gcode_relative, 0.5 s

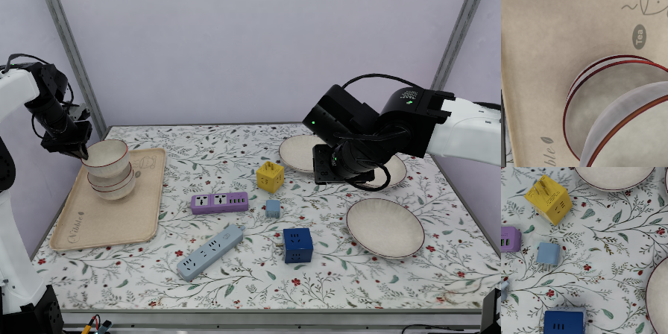R 256 -125 234, 59 12 -80, 9 -99 -8, 44. L 412 463 154, 21 -4 -98, 10 -99 6, 4. Camera -199 12 654, 75 3 -66, 1 -100 -2

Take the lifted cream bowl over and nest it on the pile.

T1 G91 G1 X0.0 Y0.0 Z0.0 A0.0 B0.0 C0.0 S43.5
T2 G91 G1 X2.7 Y10.0 Z-0.9 A-0.1 B0.2 C0.9 S0.0
